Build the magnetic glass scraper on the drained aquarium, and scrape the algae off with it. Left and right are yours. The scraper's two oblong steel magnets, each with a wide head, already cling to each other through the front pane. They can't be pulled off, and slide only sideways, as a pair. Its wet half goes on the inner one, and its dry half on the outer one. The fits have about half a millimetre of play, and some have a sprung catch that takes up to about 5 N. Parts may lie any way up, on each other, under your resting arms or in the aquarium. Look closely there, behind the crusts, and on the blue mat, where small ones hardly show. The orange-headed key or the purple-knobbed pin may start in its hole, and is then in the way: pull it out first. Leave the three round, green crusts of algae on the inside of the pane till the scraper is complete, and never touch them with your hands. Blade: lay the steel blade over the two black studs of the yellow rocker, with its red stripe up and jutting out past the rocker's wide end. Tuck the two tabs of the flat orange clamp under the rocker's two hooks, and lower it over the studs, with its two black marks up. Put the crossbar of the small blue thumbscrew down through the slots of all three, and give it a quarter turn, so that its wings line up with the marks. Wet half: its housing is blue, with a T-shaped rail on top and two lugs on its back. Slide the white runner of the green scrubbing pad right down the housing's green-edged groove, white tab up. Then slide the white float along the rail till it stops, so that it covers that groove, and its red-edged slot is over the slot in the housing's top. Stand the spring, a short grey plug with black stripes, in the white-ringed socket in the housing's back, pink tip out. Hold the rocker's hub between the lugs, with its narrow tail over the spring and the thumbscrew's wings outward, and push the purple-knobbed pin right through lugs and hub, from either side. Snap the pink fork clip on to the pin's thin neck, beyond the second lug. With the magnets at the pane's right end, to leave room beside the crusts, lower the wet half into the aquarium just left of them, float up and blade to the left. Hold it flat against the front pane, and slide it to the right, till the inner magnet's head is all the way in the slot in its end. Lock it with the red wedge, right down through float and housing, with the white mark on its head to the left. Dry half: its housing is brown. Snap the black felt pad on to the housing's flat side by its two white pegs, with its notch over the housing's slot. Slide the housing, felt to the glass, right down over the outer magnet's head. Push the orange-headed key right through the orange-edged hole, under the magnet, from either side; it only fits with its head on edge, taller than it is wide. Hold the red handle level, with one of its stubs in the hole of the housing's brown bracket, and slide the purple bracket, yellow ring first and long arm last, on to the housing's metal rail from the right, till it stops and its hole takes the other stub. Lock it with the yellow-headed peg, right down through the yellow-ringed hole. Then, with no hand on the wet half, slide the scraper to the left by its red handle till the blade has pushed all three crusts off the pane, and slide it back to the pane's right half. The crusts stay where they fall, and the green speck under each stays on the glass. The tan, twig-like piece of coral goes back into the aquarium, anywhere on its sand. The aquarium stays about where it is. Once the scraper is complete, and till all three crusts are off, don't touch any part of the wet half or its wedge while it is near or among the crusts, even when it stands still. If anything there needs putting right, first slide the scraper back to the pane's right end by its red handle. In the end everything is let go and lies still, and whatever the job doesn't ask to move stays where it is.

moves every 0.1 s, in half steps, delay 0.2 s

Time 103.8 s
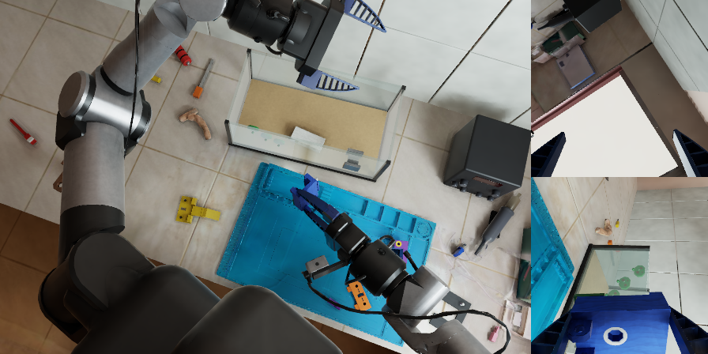C574 R520735305432523569485403517078e589678206 L543663348590539483538444574093e434670328

L500494507507500500500e500490500
hold
hold
hold
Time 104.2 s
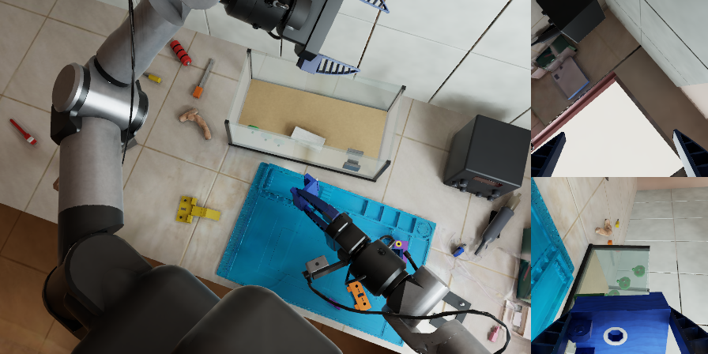C574 R520735305432523569485403517078e589678206 L542659351591540487537439570093e435666329

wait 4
L503510501501500502500e503502501
L512540500507504507500e512504500
L522584494513512518500e526506500
L528622488519518528500e540508501
L526650484525524534500e548510499
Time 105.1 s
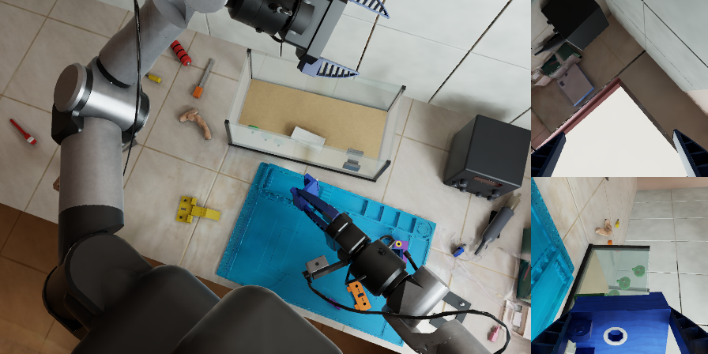C574 R520735305432523569485403517078e589678206 L544668351587547486544437564093e437667329

L519670477531532540500e555512497
L505682474534538545500e560512494
L488682472535544546500e562510490
L469676477536548548500e561510488
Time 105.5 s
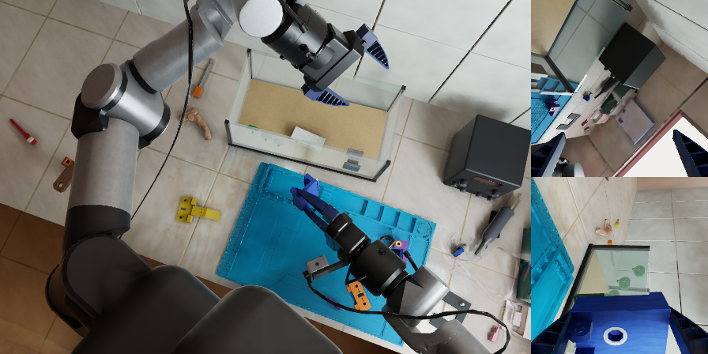C574 R520735305432523569485403517078e589678206 L547703347567573483573442536093e447669328

L453660484536552551500e562508486
L444638492533552550500e561506484
L439610504530550545500e553504484
L439584512527546540500e544502485
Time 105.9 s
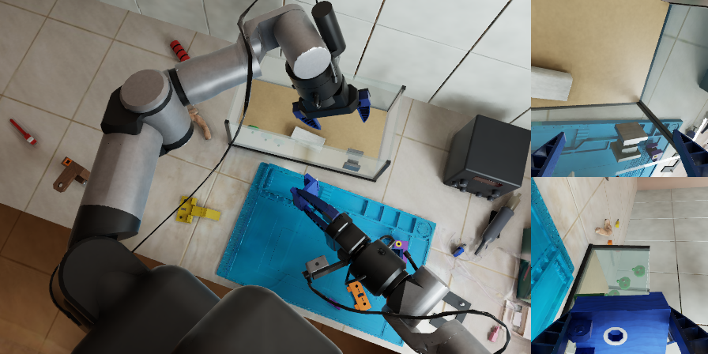C574 R520735305432523569485403517078e589678206 L538737345530595487595469490093e459671325

L447560516521536534500e536502485
L460538515516528526500e529500487
L477518509509516515500e518500491
L492504502504506507500e510500496
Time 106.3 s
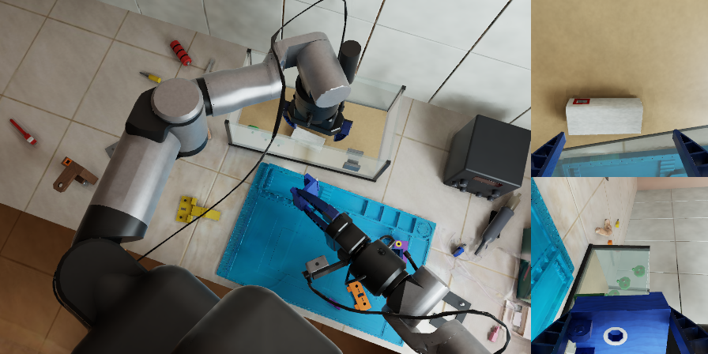C574 R520735305432523569485403517078e589678206 L526752348503600498592496460093e466672323

hold
hold
L503500498
L503500498
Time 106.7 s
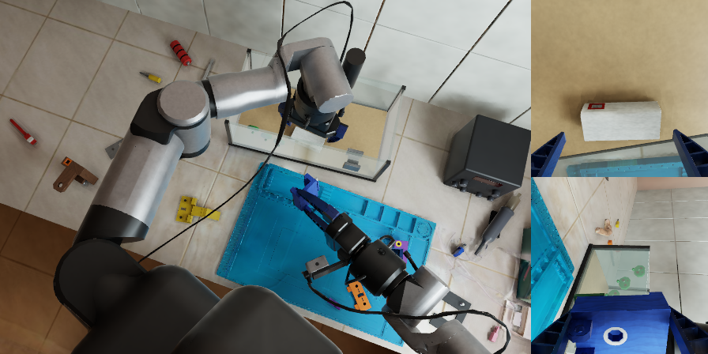C574 R520735305432523569485403517078e589678206 L525752348500600500591500458093e467672322

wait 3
L502502499
L500506500
L500510500
L500510500
L499510498500498500500
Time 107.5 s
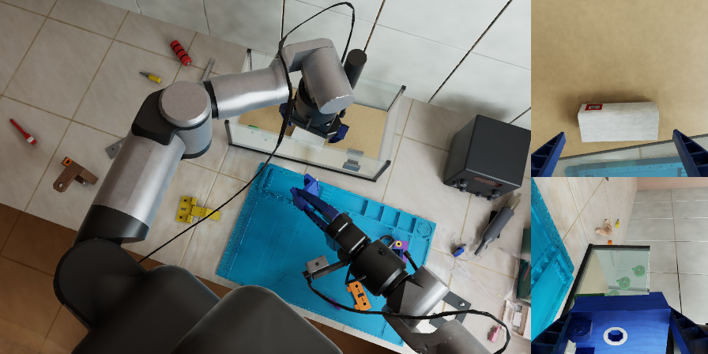C574 R520735305432523569485403517078e589678206 L525753348500600500591500458093e468672322

L499510498
L497512499
L498510501
L499510498
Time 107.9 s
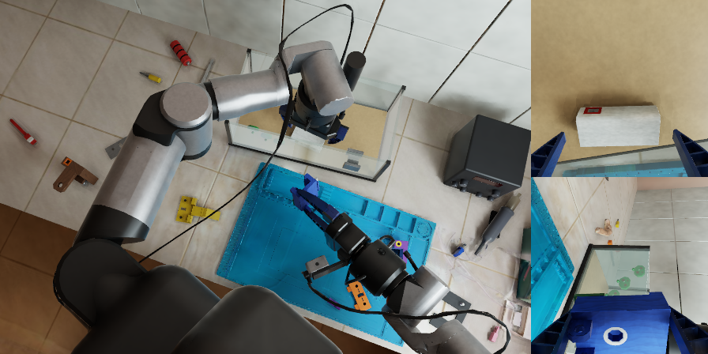C574 R520735305432523569485403517078e589678206 L525755348500600500591500458093e468673322

L499510498
L499512498
L500510500
L499510498
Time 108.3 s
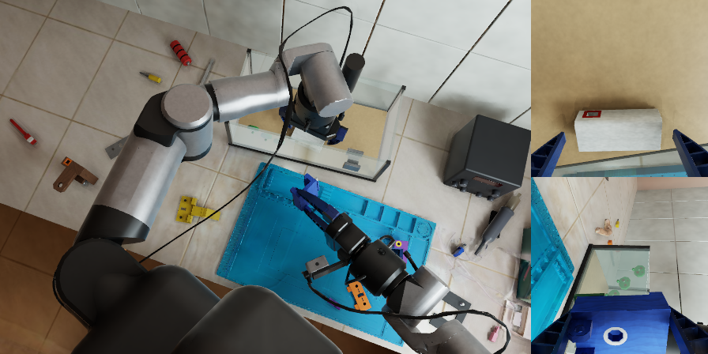C574 R520735305432523569485403517078e589678206 L525756348500600500591500458093e468674322

L499510498
L497512499
L499510498
L499510498
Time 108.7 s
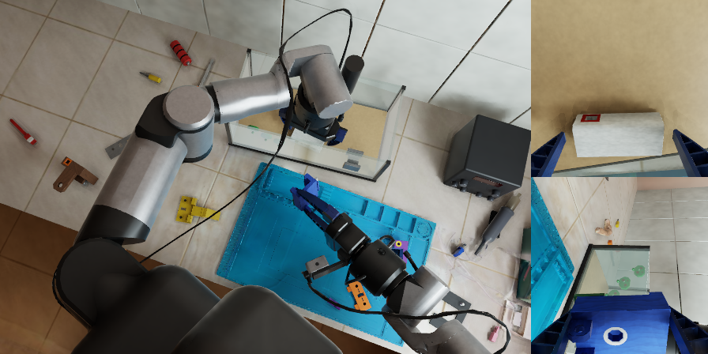C574 R520735305432523569485403517078e589678206 L526758348500600500591500458093e468675321

L500510500
L498512501
L497510499
L499506498
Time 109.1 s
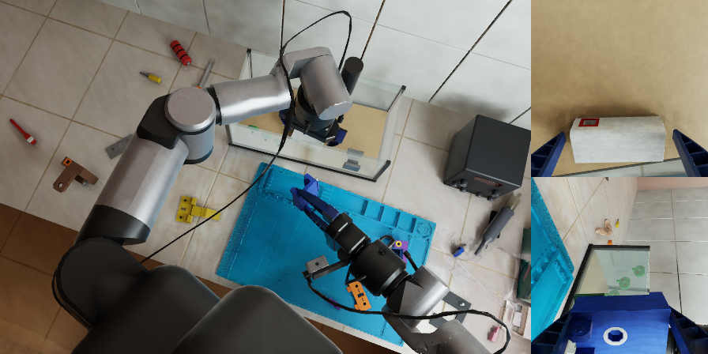C574 R520735305432523569485403517078e589678206 L526760348500600500591500458093e469675321

hold
hold
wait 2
L499502498498500501460
L499502498498500501460
